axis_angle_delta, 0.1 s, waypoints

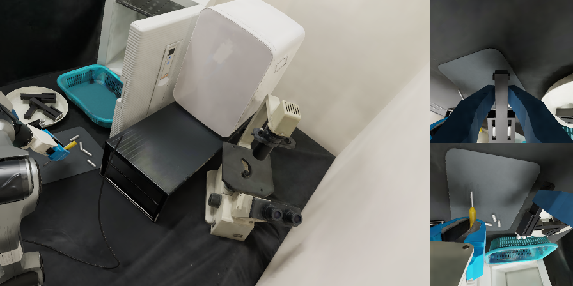R 295 -13 66, 56 9 -82, 1 99 12, 11. L 238 125 56, 24 -48 -84, 60 75 -26, 15. Camera -108 -560 879, 71 23 -67, 57 -75 35

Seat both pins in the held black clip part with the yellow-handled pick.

right position: 2.4 -1.5 2.9; rotation: 0.83 -0.11 -0.54 31.2; gripper: 0.6
left position: -0.6 -1.4 0.2; rotation: -0.47 0.77 -0.43 0.4; gripper: 1.0
